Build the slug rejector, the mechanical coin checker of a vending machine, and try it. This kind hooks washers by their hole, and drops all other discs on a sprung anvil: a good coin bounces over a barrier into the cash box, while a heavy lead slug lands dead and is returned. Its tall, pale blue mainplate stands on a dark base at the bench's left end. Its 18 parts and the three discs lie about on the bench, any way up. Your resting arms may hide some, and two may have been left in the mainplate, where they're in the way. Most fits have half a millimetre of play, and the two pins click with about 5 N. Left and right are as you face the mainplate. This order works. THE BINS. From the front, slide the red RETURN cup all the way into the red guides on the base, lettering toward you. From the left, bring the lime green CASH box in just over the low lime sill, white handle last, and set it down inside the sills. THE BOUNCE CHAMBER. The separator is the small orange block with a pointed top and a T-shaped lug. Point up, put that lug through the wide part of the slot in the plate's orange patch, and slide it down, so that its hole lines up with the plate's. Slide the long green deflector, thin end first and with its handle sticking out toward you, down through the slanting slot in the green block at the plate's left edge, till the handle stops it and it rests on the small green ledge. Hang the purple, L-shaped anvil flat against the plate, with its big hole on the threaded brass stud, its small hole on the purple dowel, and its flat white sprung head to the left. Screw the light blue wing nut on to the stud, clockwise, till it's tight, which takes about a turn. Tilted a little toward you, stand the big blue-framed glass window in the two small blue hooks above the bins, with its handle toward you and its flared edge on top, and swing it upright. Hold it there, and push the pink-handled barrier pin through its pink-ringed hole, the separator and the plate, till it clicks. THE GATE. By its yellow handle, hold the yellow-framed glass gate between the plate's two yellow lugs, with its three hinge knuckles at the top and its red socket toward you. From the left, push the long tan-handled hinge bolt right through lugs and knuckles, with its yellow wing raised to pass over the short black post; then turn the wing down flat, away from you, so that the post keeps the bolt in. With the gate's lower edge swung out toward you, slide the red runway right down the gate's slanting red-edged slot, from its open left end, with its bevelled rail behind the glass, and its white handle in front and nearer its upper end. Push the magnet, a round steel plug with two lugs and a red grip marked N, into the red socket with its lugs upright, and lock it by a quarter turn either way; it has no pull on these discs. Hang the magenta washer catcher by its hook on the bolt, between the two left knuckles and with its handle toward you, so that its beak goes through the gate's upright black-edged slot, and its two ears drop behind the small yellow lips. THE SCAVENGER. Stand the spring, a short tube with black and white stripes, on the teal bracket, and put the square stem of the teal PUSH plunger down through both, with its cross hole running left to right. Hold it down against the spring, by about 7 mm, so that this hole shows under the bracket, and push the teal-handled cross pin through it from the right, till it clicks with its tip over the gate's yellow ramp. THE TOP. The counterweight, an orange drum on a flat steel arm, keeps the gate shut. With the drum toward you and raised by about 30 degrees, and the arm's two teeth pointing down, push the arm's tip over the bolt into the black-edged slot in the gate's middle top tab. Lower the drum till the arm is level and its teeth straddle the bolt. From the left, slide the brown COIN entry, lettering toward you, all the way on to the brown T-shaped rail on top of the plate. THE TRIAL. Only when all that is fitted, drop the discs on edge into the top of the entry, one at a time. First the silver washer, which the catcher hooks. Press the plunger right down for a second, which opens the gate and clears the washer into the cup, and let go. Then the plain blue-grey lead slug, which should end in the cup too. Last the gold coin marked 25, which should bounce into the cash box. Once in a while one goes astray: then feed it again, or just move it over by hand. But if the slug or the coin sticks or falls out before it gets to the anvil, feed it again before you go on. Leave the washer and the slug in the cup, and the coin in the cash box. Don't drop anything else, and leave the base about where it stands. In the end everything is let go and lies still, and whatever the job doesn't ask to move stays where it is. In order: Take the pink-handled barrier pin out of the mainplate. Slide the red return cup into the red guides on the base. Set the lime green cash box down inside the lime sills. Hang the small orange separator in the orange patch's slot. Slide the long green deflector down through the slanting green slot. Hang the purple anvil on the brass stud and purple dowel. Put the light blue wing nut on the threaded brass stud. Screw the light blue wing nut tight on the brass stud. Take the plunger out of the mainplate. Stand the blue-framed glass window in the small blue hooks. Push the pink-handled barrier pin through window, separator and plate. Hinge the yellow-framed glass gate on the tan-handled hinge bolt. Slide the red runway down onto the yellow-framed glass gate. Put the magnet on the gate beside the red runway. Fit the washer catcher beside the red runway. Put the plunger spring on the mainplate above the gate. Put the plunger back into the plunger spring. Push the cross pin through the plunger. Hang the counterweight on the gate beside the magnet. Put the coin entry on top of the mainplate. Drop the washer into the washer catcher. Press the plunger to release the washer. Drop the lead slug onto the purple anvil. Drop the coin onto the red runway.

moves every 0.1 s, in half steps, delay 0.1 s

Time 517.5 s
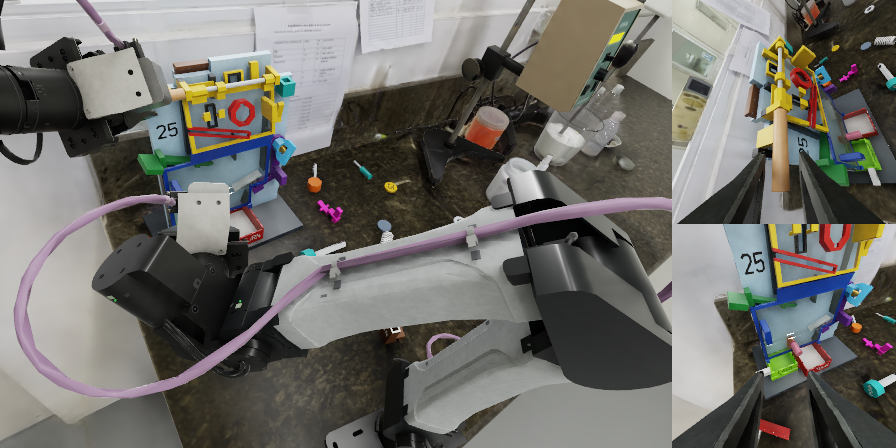C548 R475606330476534591597505523038 L457574352544540580542569442028

R498534477496520500500
R500538476496520500500
R498542475496524500500
R487554467495524497505
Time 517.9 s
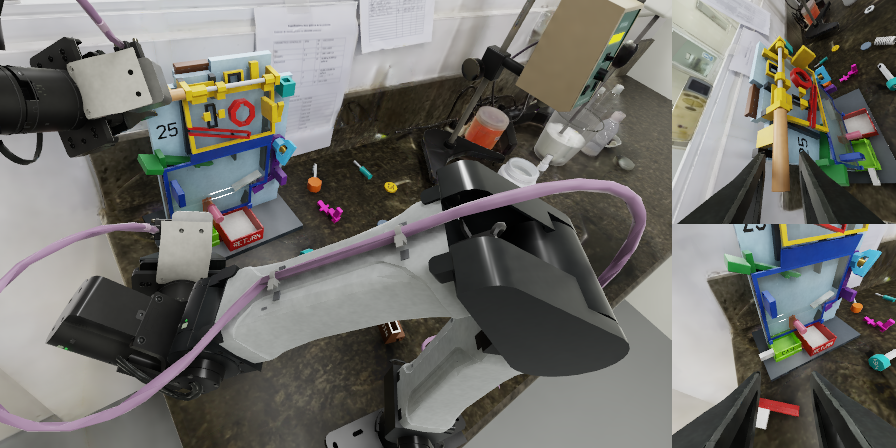C548 R471615324482539590598506517041 L457574352544540580542569442028

R488564464494524495505
R505546476495520496500
R507546477495520496500
R501550474495520496500
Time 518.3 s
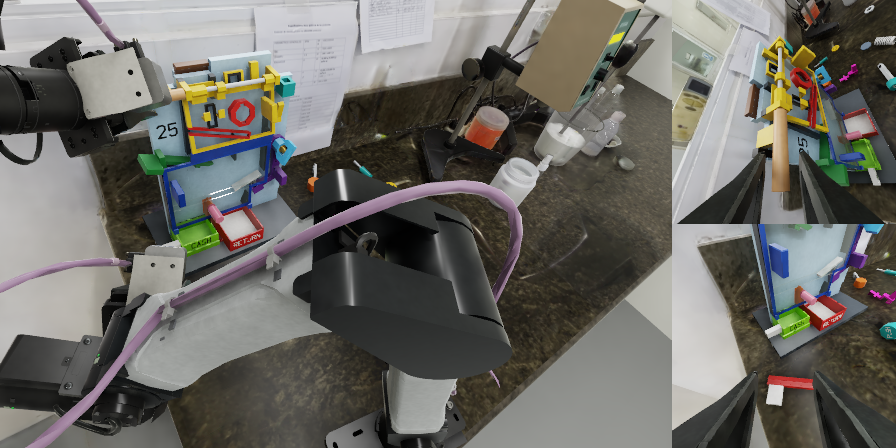C548 R467625318490544589599506509046 L457574352544540580542569442028

R493556472494518493500
R496558471493514490500
R503548479496514489500
R501540483498512490500
